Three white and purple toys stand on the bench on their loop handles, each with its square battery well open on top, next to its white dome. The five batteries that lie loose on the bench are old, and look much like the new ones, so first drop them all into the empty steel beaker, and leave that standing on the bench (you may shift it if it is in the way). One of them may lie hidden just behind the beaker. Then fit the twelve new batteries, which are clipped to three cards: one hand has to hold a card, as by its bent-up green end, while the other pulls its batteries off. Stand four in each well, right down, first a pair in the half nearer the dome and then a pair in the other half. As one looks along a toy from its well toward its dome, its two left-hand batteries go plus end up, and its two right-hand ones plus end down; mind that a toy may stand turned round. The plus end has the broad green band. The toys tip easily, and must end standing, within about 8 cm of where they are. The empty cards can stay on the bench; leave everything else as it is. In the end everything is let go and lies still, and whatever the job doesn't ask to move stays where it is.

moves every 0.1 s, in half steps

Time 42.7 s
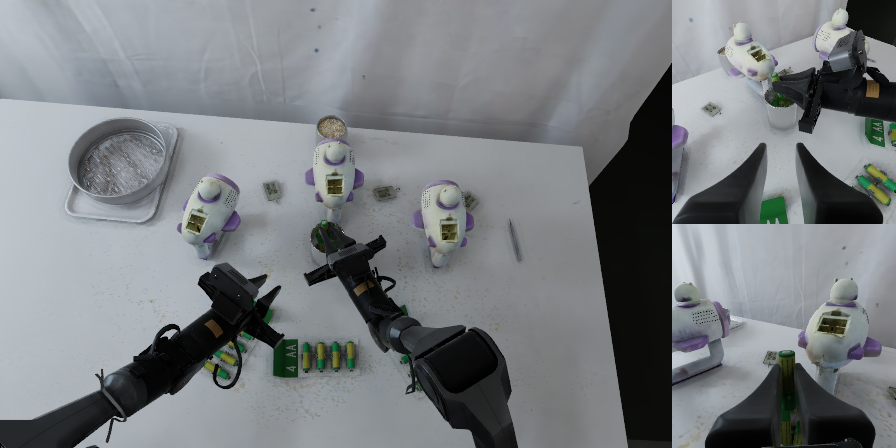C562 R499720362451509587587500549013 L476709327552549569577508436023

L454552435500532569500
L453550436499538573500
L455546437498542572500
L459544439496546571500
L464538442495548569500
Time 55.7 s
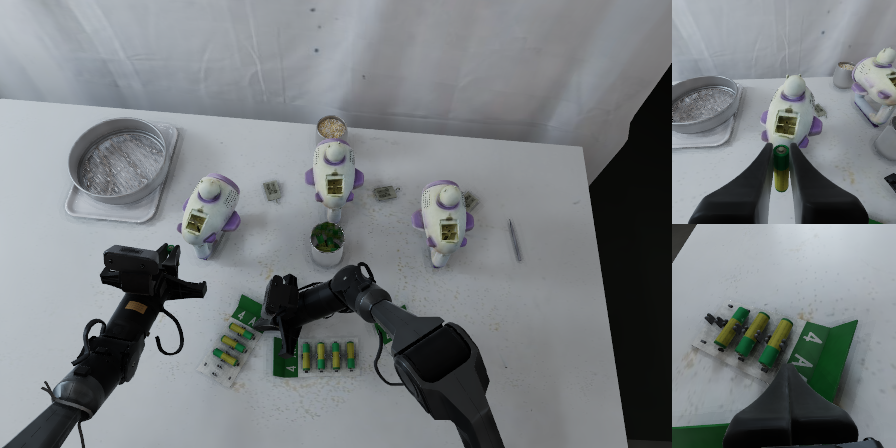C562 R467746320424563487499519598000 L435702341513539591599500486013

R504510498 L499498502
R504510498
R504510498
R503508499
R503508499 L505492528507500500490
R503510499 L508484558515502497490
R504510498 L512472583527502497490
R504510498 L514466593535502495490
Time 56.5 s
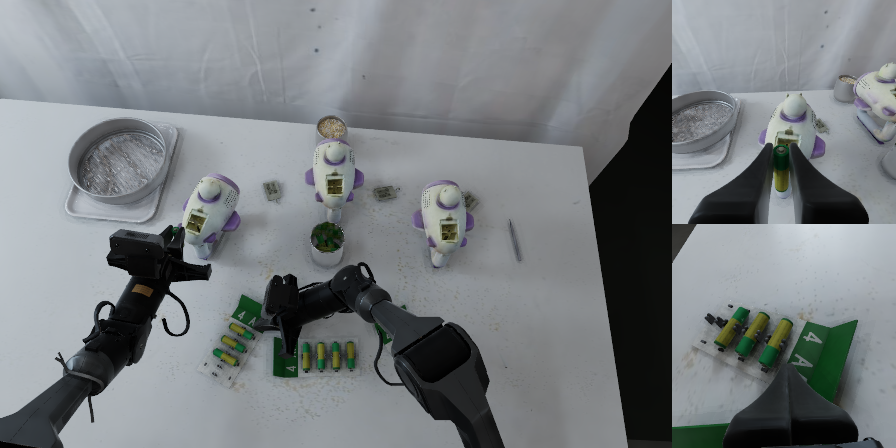C562 R467746320424563487499519598000 L436700351514531594599500485013

R504510498 L512474583532500496490
R503510499 L509484572527500497490
R503510499 L504506549514500499490
R504510498 L503524532507500500490
R504510498 L501526514
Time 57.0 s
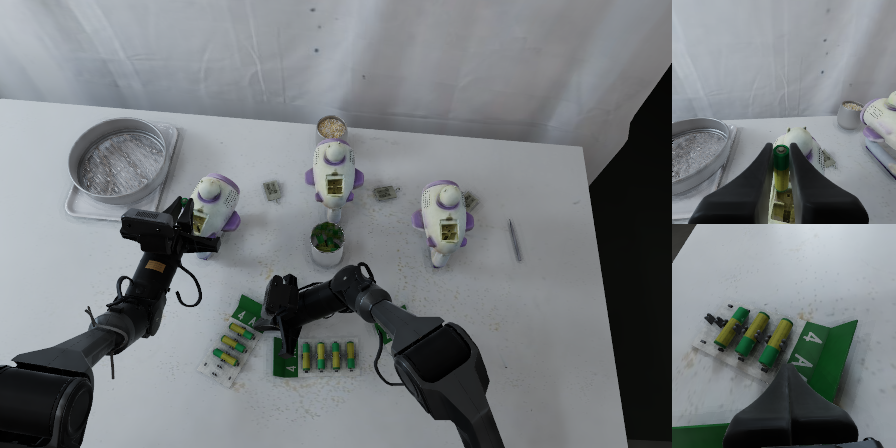C562 R467746320424563487499519598000 L438701364515518597599500485013

R504510498 L501522505
R503508499 L500518500
R503510499 L501520498
R504510498 L499522497
R504510498 L500526496
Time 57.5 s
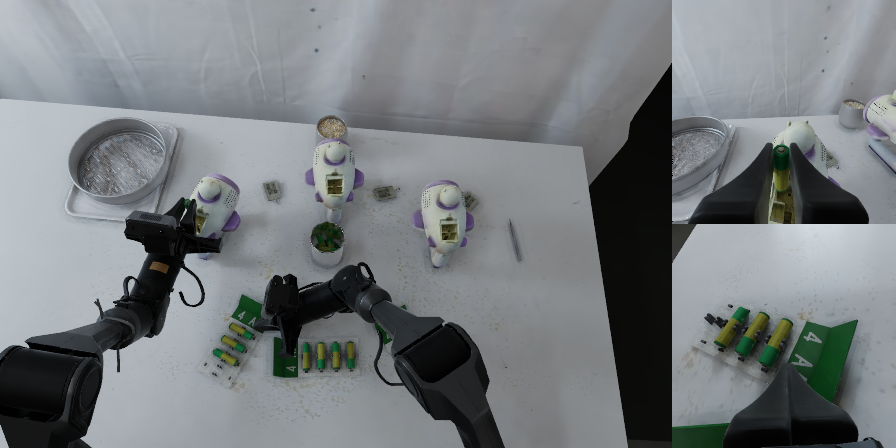C562 R467746320424563487499519598000 L438704365515516597599500485013

R504510498 L499528495
R503510499 L499532495
R503510499 L499540495
R504510498 L499546495
R504510498 L498536492
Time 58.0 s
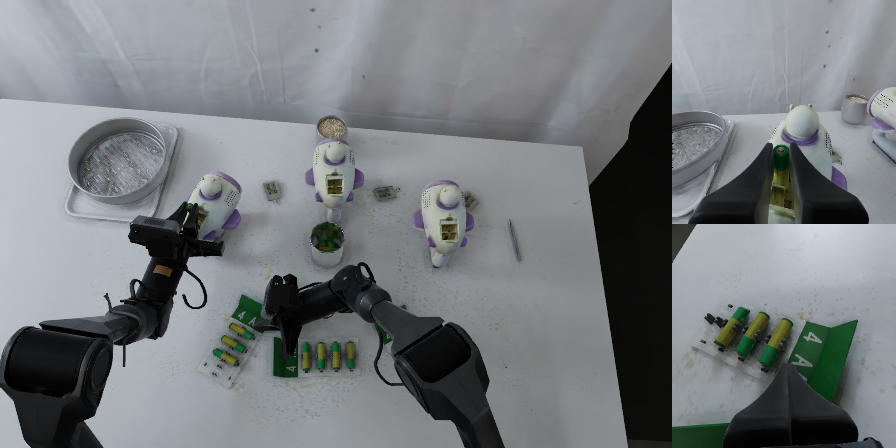C562 R467746320424563487499519598000 L438710366515516598599500485013

R504510498 L499522490
R504510498 L499512490
R504510498 L500508493
R504510498 L500510491
R503510499 L499510490
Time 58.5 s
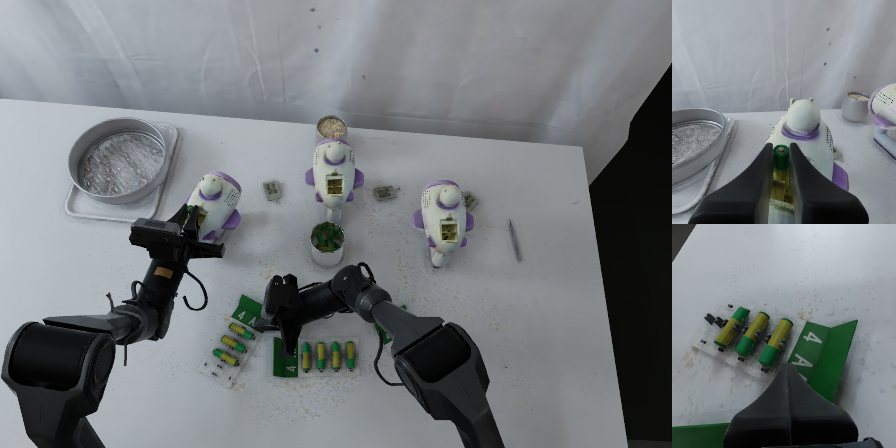C562 R467746320424564487499519598000 L438711366515516598599500485013

R503510499 L500508493
R504510498 L500508496
R504510498 L499504497
R504510498 L501504498
R504510498
R504510498
R504510498
R504510498 L500502500498502499514
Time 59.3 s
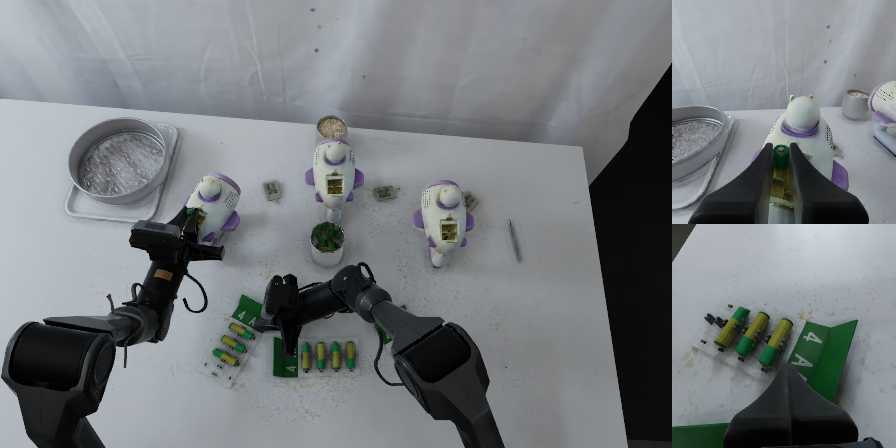C562 R467746320424564487499519598000 L437711365514517597599500485014

R502510497 L500502500498502499511
R503510499 L500502500500502500507
R503510499
R501510498
R502510497
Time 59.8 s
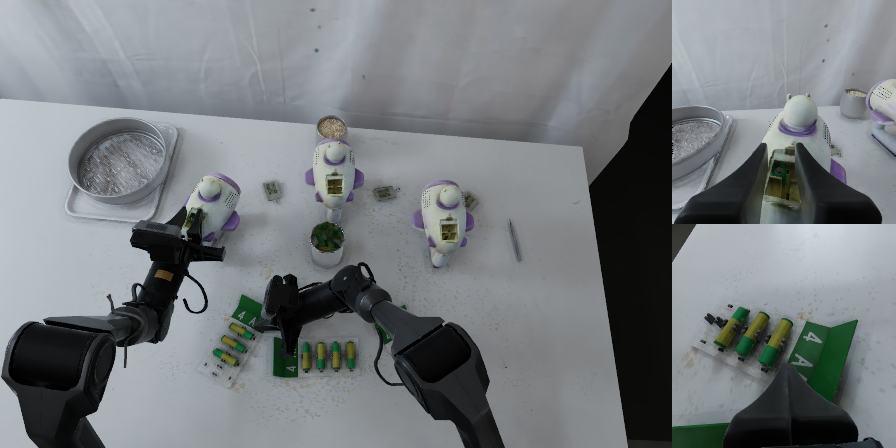C562 R467746320424564487499519598000 L438712365516517597599501484023

R504510498 L499484478497500498500
R504510498 L497468457492498493500
R504510498 L508480426474496476500
R504510498 L521502406457494462500
R503508499 L529528406443488451500
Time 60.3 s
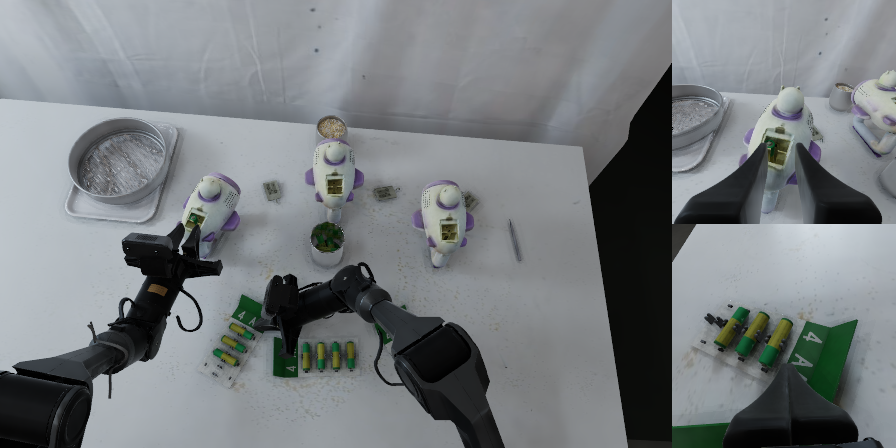C562 R467746320424564487499519598000 L440709352517530594598487487023

R501508498 L528542410438484448500
R501508498 L525546420436478447500
R504510498 L526546427435476449500
R504510498 L525544432435472453500
R503510499 L526538439435468456500
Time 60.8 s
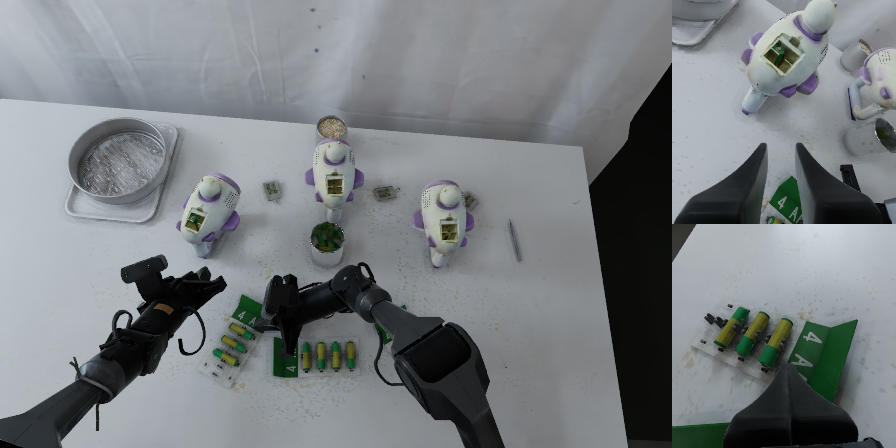C562 R467746320424564487499519598000 L444720335518565574588456518023

R501508498 L529532445436468463500
R503508499 L529532445435466465500
R503510499 L528534447432464470500
R501508498 L528538447431464476500
R502510497 L528544447428464482500
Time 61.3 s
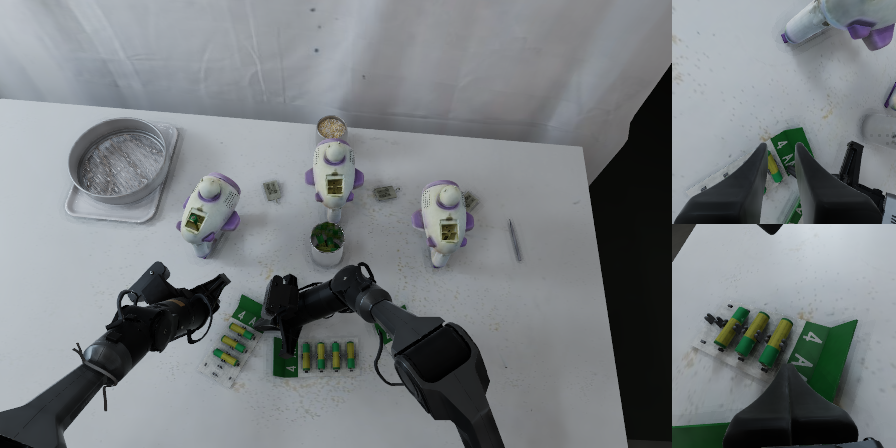C562 R467746320424564487499519598000 L448728324518589542569459559023

R502510497 L528546447427462486500
R502510497 L527552449426464492500
R503508499 L527554449426464497500
R503508499 L522560462440472500500
R501508498 L518562473453480501500
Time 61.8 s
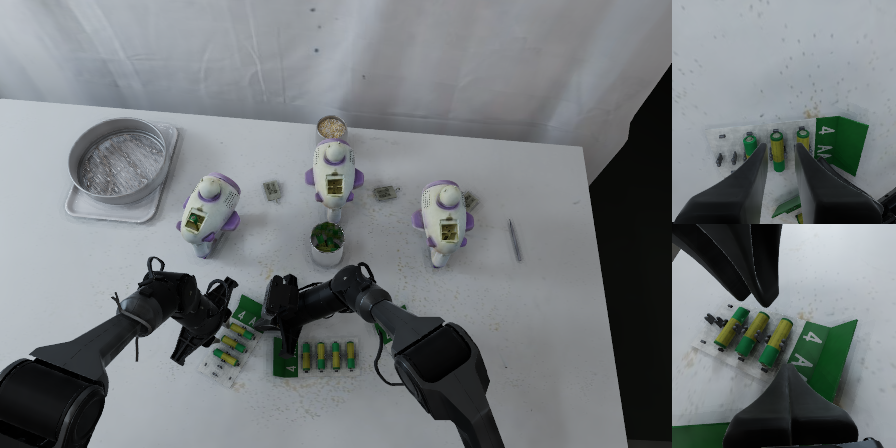C562 R467746320424564487499519598000 L452740315514599500550493586023

R501510498 L512554486475490499500
R503510499 L512542495489496499500
R501510498 L510522503
R502510497 L507510504
R502510497 L506502501
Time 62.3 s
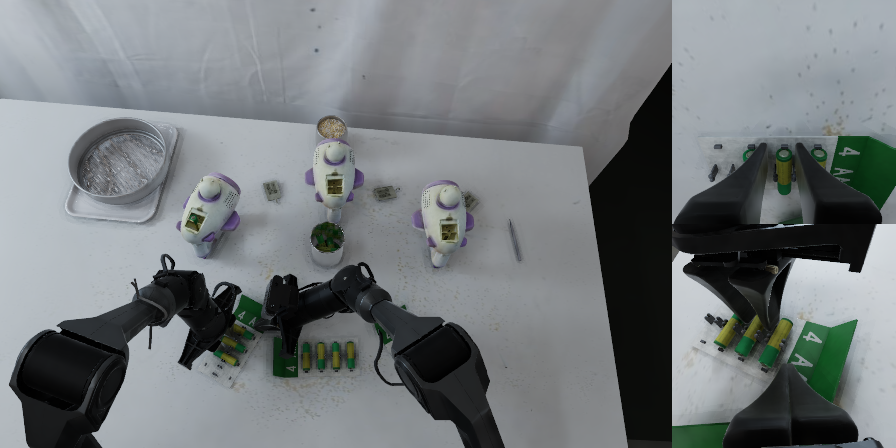C562 R467746320424564487499519598000 L452747313514599492547501588023

R502510497 L507500500
R501510498 L507500500
R501508498 L507500500
R501508498 L505500499
R502510497
R502510497
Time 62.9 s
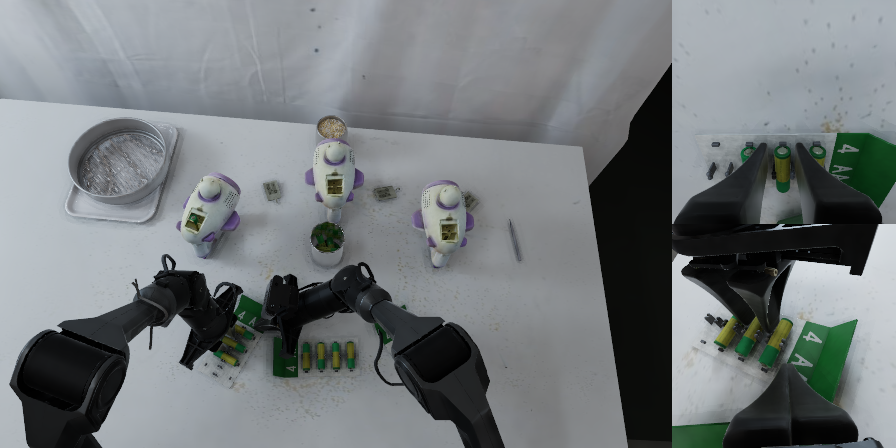C562 R467746320424564487499519598000 L453747313514599492547500588023

R501510498
R503508499
R501510498
R502510497
R501510498 L500500500500500500478
R501510498 L500500500500500500478
R501510498 L500500500500500500488
R502510497 L500500500498500499489
R504510498 L500500500497500501489
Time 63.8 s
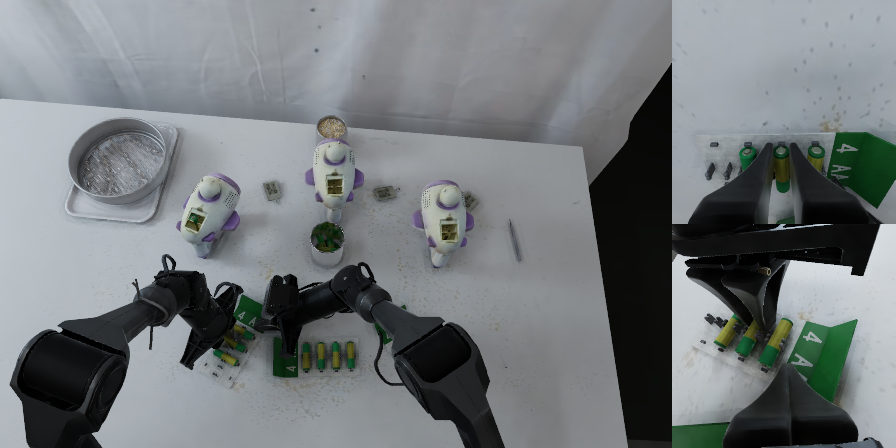C562 R467746320424564487499519598000 L453747313515599492547500588013

R502510497 L500480500
R501510498 L499458502
R501508498 L495436509517510498490
R501508498 L492416518537520496490
R502510497 L485420526554532499490
